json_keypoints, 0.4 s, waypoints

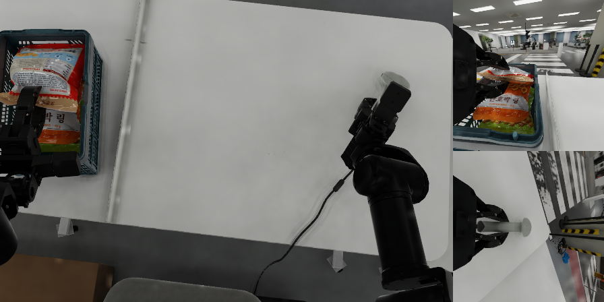R 603 -358 48, 59 -31 -75, -47 -89 0, 32. L 524 395 179, 88 7 -47, -46 -4 -88, 34. Camera 154 -35 1293, 25 2 -97, 8 -100 0
{"right": {"points": [531.9, -321.0, 136.9, 614.9, -335.2, 47.5, 590.7, -381.2, 47.5]}, "left": {"points": [418.0, 386.2, 235.0, 511.1, 394.1, 155.0, 536.3, 396.2, 203.0]}}

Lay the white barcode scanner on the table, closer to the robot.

{"right": {"points": [521.4, -326.2, 163.3, 597.2, -354.5, 74.1, 588.0, -372.2, 74.1]}, "left": {"points": [403.0, 385.7, 274.3, 504.2, 394.4, 209.6, 513.5, 395.2, 227.3]}}
